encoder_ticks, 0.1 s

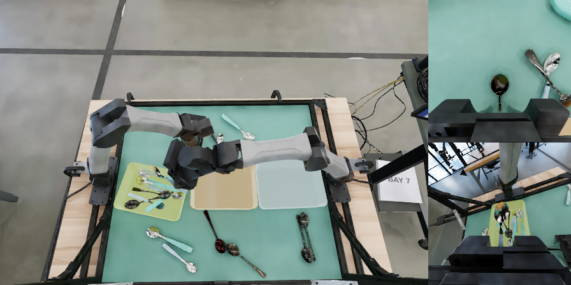R joints 0 133 128 -35 0 22, -68 144 187, -7 78 -63, 94 -15 -30, 11. L joints 23 117 75 -42 -10 -60, 111 118 15, 20 -4 -98, -19 -98 0, 37. Camera -297 19 1019, 42 0 -91, -1 -100 -1
2053,3558,3510,1654,2046,2299,11,2311,3375,2898,1567,1932,1368,37

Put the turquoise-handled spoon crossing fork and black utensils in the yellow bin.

2044,3640,3542,1713,2062,2317,0,2311,3375,2898,1567,1932,1368,37
